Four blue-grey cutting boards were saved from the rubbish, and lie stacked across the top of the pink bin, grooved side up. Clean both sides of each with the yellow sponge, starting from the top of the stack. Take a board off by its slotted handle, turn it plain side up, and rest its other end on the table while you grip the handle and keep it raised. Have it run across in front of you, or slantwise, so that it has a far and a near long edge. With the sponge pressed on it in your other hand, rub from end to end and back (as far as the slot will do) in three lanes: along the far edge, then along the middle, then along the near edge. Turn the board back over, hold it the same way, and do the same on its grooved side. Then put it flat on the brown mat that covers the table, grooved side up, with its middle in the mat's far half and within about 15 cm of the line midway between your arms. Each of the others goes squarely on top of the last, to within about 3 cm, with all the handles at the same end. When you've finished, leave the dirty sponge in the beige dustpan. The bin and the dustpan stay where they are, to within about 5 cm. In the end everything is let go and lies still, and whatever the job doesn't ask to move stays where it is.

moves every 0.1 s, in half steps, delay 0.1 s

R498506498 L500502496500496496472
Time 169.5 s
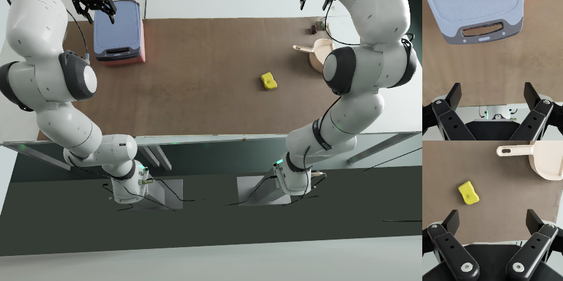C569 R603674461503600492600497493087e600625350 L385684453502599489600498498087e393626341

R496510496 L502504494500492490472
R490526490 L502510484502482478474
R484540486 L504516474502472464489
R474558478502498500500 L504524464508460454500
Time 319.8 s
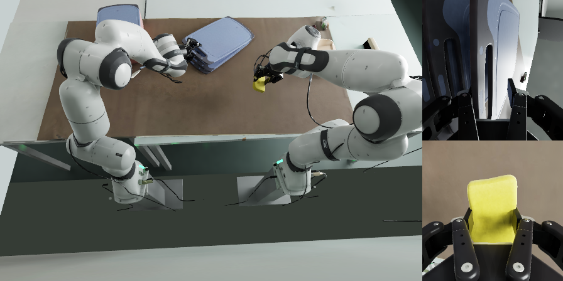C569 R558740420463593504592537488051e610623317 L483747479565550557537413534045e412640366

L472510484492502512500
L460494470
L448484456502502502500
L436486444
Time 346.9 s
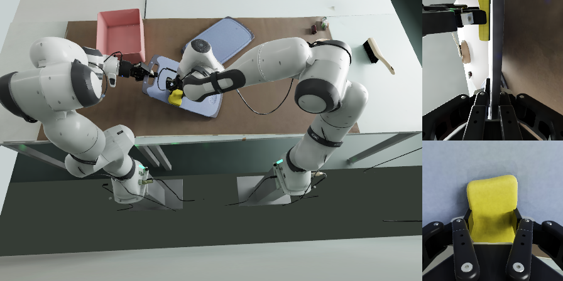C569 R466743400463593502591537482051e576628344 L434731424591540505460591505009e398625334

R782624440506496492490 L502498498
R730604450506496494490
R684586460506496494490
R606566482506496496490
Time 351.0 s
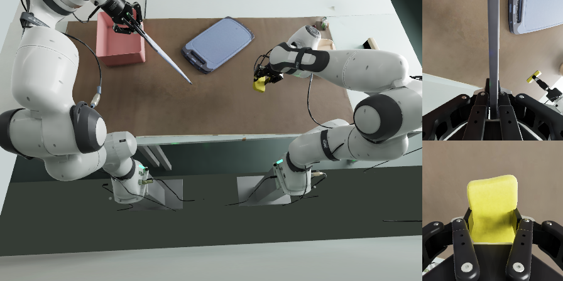C569 R558740420463593504592537487051e610623317 L432675426551586502576454545008e403626307

L504626500530568430492
L510630506524564430492
R482504506 L514634512516558432492
R462506512 L516634514510556432492
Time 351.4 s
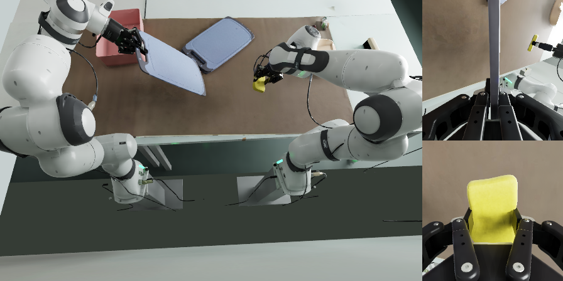C569 R557740420463593504592537488051e610623318 L432696422574567489567427511008e397625315

R408516530 L516624516504548440492
R360526548 L514614518500542446492
R312548564 L510596522498530458492
R288570572 L508578524498520466492
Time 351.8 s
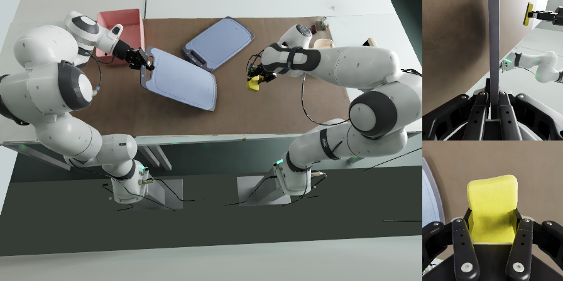C569 R543741423464593505592537490051e604623326 L433718420582549470550414497008e392625335

R306584570 L504560526500510474492
R332586568498506502490 L500556522500504482492
R380568558498506502490 L498544516500502488492
R416544546500508504490 L498538514500500490492
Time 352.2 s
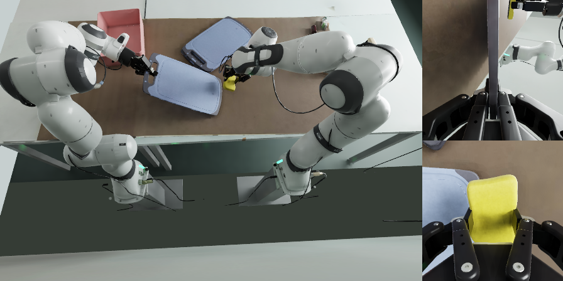C569 R518753430465594503593535491051e590625343 L434727421584542466543410495008e391628348

R448518534500508504490 L496528514500500494492
R468498522502508504490 L496524514
R480488512502508506490 L496520514
R484488506502508504490 L496520514
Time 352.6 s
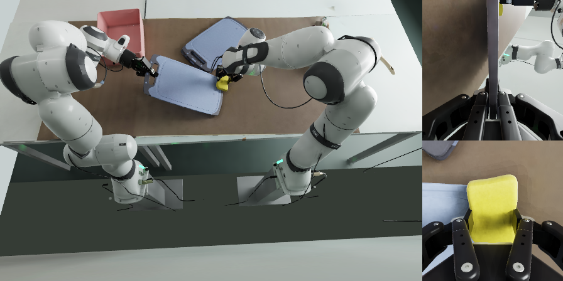C569 R513757433465594502593535490051e584627351 L434728421585541466542409495008e390629350

R486490504502508504490 L496520514
R486490504502508504490 L496520514
R488490504502506504490 L498516514
R492494502 L498512512
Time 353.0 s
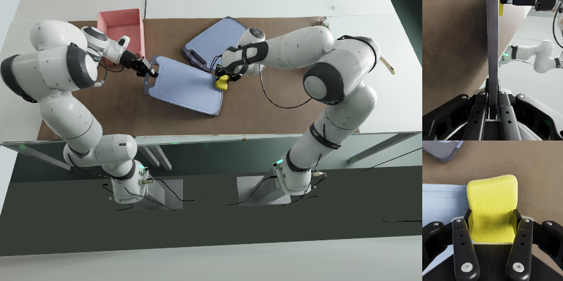C569 R512756434464593503592536488051e584627351 L434729422586539466540408495008e390630352

R498496502 L498506508
R502498502 L498500504
R504498502
R504498500
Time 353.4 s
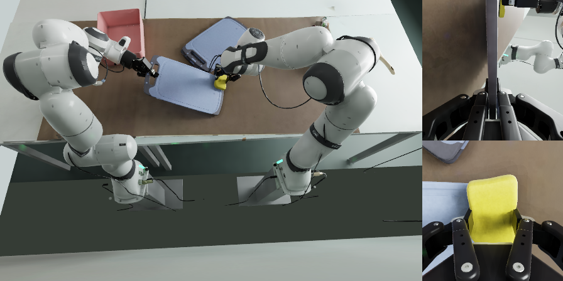C569 R511756434463593504592537487051e584627351 L434731423586539466540408496008e390631354

hold
hold
hold
hold
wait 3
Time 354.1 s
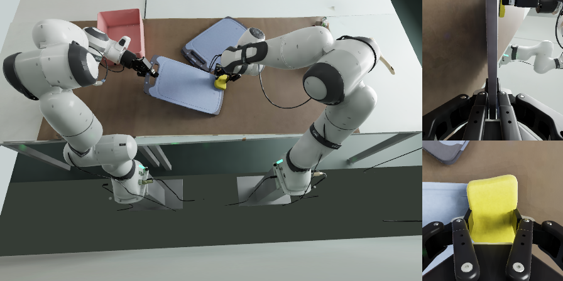C569 R511755434463593504592537487051e584627350 L434730423586539466540408495008e390630353

hold
hold
R502502496 L500502496
R502502496 L500502496
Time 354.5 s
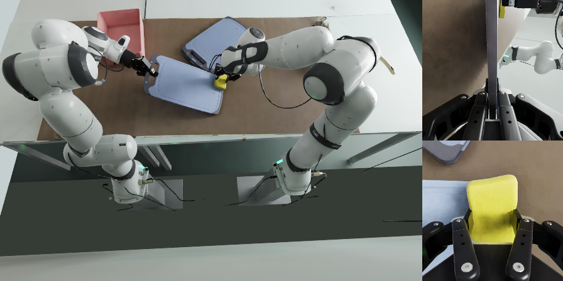C569 R512756434463593504592537487051e584627350 L434730424586539467540409495008e390630353

R502502496 L500502496
L500502496
L502502496
L502502496
L502502496
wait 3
R486524512502498502490
R470550522504498502490
R474552520
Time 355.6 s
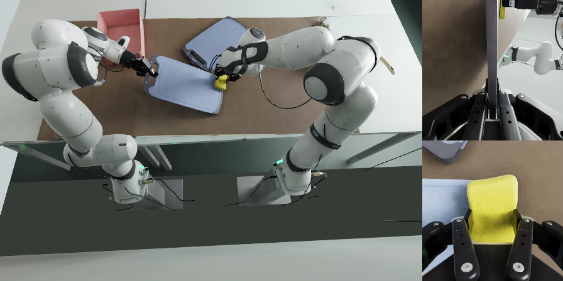C569 R511757434462592504592538488051e583628351 L434730423586540467540409495008e390630352

R480548516500498496490
R446528518
R412510520496500498490
R354488530
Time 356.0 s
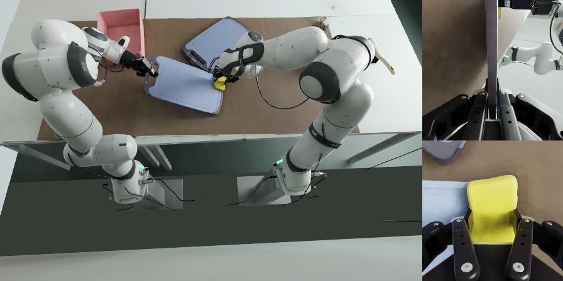C569 R508758434462592505592538488051e580629353 L434730423586540467541409496008e390630352

R306474538
R260460550498500496490
R234454558
R230452564502500494490
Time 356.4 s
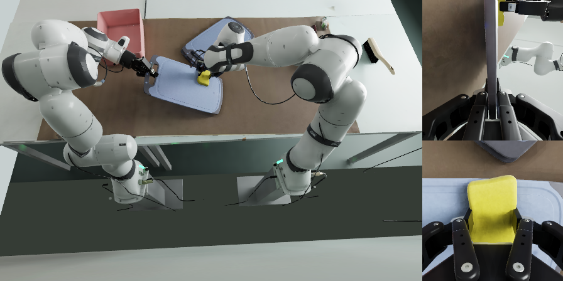C569 R480746437462592505592538488051e572633356 L434730423586540467541409496009e390630352

R236454568502502494490
R278466562502504494490
R316474556502504494490
R406502534500502494490
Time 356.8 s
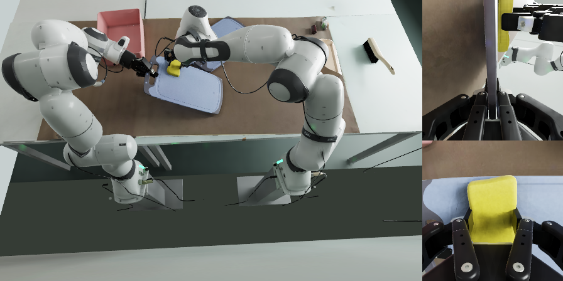C569 R447733441462593505592538488051e560642361 L434731423586540467541409496009e390630352

R480522516498500494490 L502496500
R572552494496500492490 L504496500
R638568476496500492490 L502496500
R702590462496500494490 L500496502
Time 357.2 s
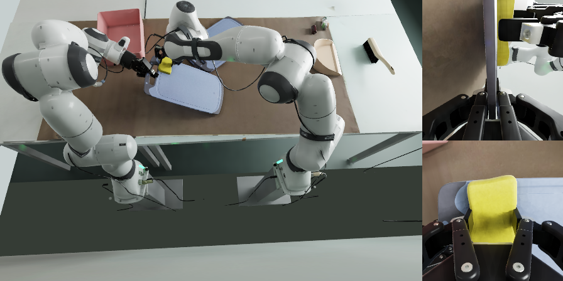C569 R446733441463593504592537488051e559643362 L434731423586540467541409496009e390630352

R744612448496500494490 L498494502
R768626446498500494490 L498494504
R770628446 L498494504
R750618442 L498494504
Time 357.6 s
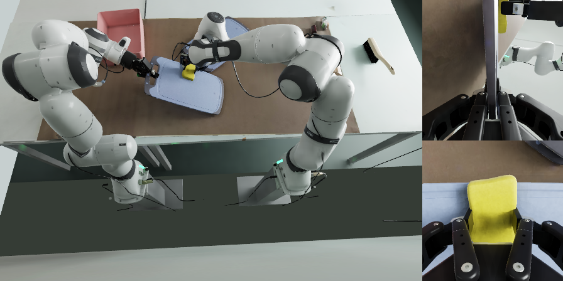C569 R480746438463593504592537488051e571634357 L434731423585540467541409496009e390630352

R726608438500498496490 L498494504
R662584400 L496494502
R606564362498498498490 L496496502
R516534358 L496498500
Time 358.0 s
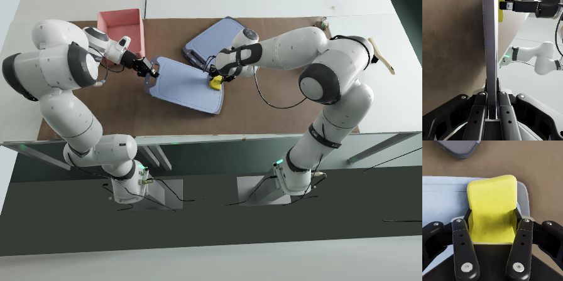C569 R508757429463593504592538487051e582628350 L435730423585540467541409495009e390630352

R452512366 L494498500
R378498428 L494500500
R324488488 L494502500
R282472534 L498504500
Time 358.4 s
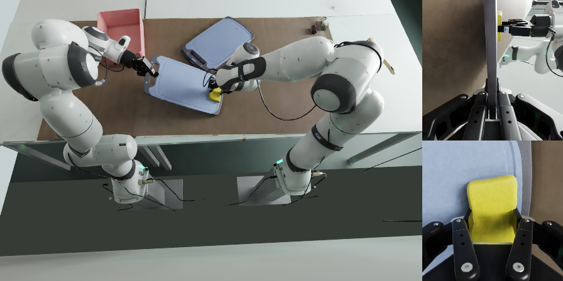C569 R498754414463593504592538488051e583626345 L434730423585540466540409494008e390630352

R252464562498502498490 L500504500
R244460570 L502504500
R244460570500502496490 L502504498
R274468560500502494490 L504504498
